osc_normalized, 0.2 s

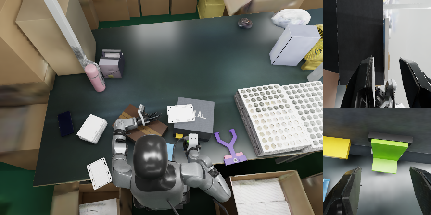R 207 -185 66, 71 -6 -70, -8 -100 0, 56. L 345 -18 144, 27 -96 -1, -2 -2 100, 29. Camera -131 -30 1120, 47 0 -88, -5 -100 -2

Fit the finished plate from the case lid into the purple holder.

[0.000, 0.000, 0.000, 0.000, 0.000, 0.000, -0.39, -0.012, -0.022, -0.013, -0.008, 0.017, 0.002, 0.31]
